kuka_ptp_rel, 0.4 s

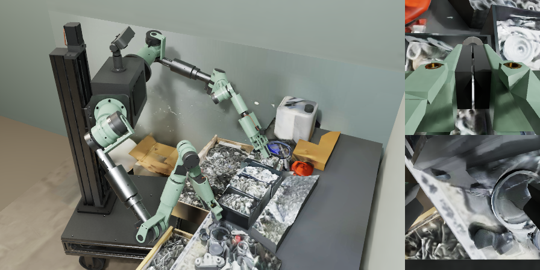R joints 126 -60 -71 -119 45 140 -15, 416 -449 56, 31 2 -95, 60 -78 18, 75. L joints 8 96 -24 -66 -43 67 -62, 628 -119 118, 53 -42 -74, -46 -87 17, 1. Camera 494 -1559 1190, -9 82 -56, 99 11 0

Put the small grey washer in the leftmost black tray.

L: PTP_REL {A1 -0.30, A2 0.03, A3 0.65, A4 0.34, A5 -0.35, A6 -0.56, A7 -0.13}
L: GRIP(0.0)
